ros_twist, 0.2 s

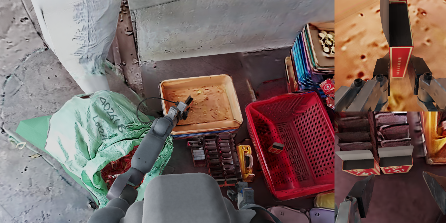R 200 -313 127, 54 -1 -84, -1 -100 0, 64. L 651 -105 179, 63 -51 -59, -62 -78 1, 19. Camera -1 24 1517, 43 -1 -90, -6 -100 -2

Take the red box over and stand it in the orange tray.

right_twist: {linear: {x: 0.043, y: 0.000, z: -0.071}, angular: {x: 0.00, y: 0.00, z: 0.00}}
right_gripper: {position: 0.064}
left_twist: {linear: {x: -0.004, y: 0.012, z: 0.006}, angular: {x: 0.00, y: 0.00, z: 0.00}}
left_gripper: {position: 0.046}
